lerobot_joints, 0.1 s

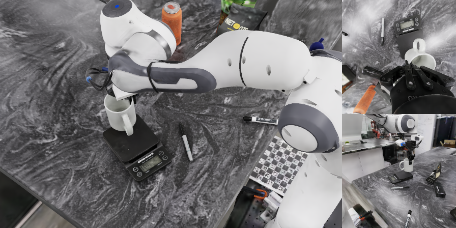R joints -7 -1 5 -113 -1 111 34, 544 -24 140, -2 -2 -100, 61 80 -3, 7. Camera 60 600 1186, 28 -50 -82, -87 -50 0
{"j1.pos": -6.7, "j2.pos": -1.2, "j3.pos": 4.5, "j4.pos": -113.3, "j5.pos": -1.0, "j6.pos": 111.2, "j7.pos": 34.3, "grip.pos": 8}

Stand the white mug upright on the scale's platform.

{"j1.pos": -6.3, "j2.pos": -6.1, "j3.pos": 4.7, "j4.pos": -119.1, "j5.pos": 0.8, "j6.pos": 113.2, "j7.pos": 34.1, "grip.pos": 0}
